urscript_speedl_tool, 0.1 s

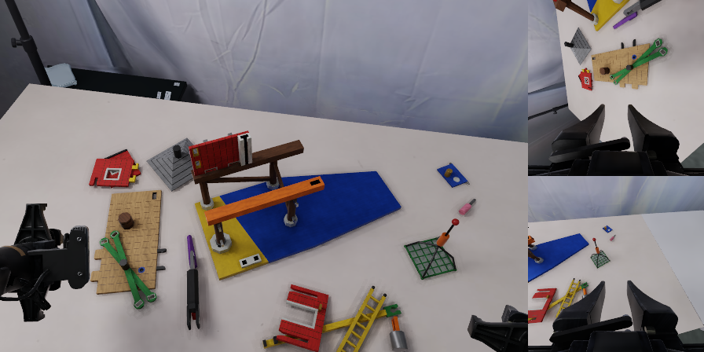R 334 518 168, 27 69 67, 94 -3 -34, 35. L -324 588 296, 0 82 57, 2 57 -82, 37. Camera 734, 0 79 61, 100 0 0

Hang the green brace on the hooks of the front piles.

speedl(in_tool([0.006, -0.006, -0.003, 0.00, 0.00, 0.00]), a=5) # right
rq_move(164) # right
speedl(in_tool([0.025, 0.006, 0.024, -0.04, 0.00, 0.71]), a=5) # left
rq_move(158) # left
